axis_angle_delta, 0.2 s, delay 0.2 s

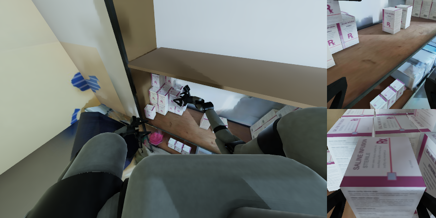R 643 -46 186, 51 82 -26, 85 -53 -1, 78. L 411 167 122, 30 -94 -15, -95 -30 0, 90. Base. Camera 65 62 657, 69 0 -72, 0 -100 0

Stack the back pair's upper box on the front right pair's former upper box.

right position: 0.7 1.0 -0.2; rotation: -0.35 -0.62 0.70 0.1; gripper: 7.9
left position: 0.0 0.0 0.0; gripper: 9.0
base: 0.0 0.0 0.0
